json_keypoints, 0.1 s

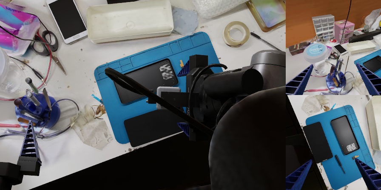R 239 -22 106, 20 37 -91, 97 -21 13, 103. L 246 322 221, 93 -26 -28, -27 -96 -1, 103. Camera 128 84 863, 18 -4 -98, -21 -98 0
{"right": {"points": [215.5, -66.8, 214.4, 179.6, -9.0, 97.9, 299.2, -35.2, 113.4]}, "left": {"points": [135.4, 353.0, 254.7, 229.7, 262.6, 220.9, 263.1, 381.4, 221.8]}}

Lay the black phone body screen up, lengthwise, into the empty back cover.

{"right": {"points": [213.4, -34.0, 209.9, 165.7, 9.0, 91.3, 288.2, -0.2, 102.8]}}
